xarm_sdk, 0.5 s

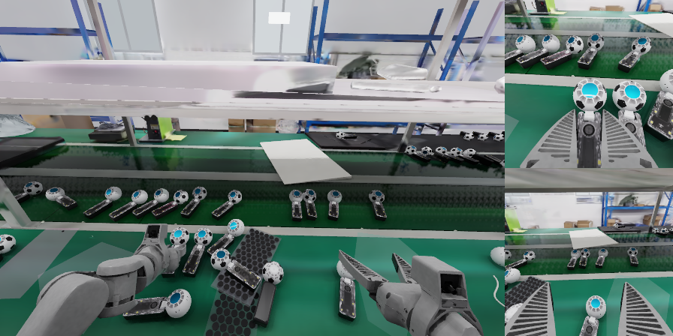R 212 -260 206, 93 -1 -38, -2 -100 -2, 119. L 355 285 44, 76 5 -65, 7 -100 0, 43. Base. Camera -118 23 632, 87 1 -49, 2 -100 2
right.set_servo_cartesian([212.0, -259.9, 205.7, -176.5, -67.9, -4.2])
right.set_gripper_position(843)
left.set_servo_cartesian([354.6, 285.0, 43.9, 180.0, -49.5, 4.0])
left.set_gripper_position(302)
base.move(0.0, 0.0, 0.0)

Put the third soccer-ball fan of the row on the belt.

right.set_servo_cartesian([211.9, -259.9, 205.8, -176.5, -67.9, -4.2])
left.set_servo_cartesian([379.7, 287.1, 98.7, 180.1, -49.7, 3.9])
left.set_gripper_position(0)
base.move(-0.2, 0.0, 0.0)
